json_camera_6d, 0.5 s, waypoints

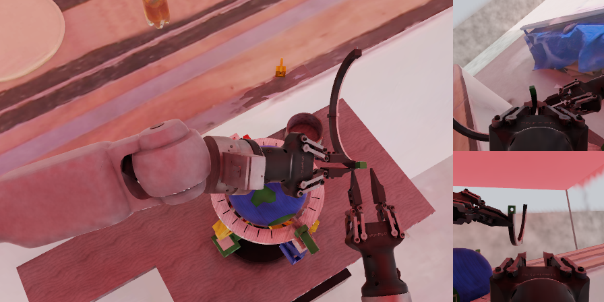R 227 41 792, -11 -96 25, 98 -7 17, 30. L 189 22 729, 89 2 46, -6 100 8, 10. Camera 882, 0 -46 -89
{"right": {"position": [0.227, 0.041, 0.792], "rotation": [0.151, -0.260, -0.954, 0.982, -0.069, 0.174], "gripper": 0.030}, "left": {"position": [0.189, 0.022, 0.729], "rotation": [0.458, 0.097, -0.883, -0.061, 0.995, 0.078], "gripper": 0.010}}

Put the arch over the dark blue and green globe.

{"right": {"position": [0.226, 0.041, 0.791], "rotation": [0.150, -0.259, -0.954, 0.982, -0.070, 0.173], "gripper": 0.029}, "left": {"position": [0.230, 0.025, 0.742], "rotation": [0.421, -0.015, -0.907, 0.063, 0.998, 0.013], "gripper": 0.000}}
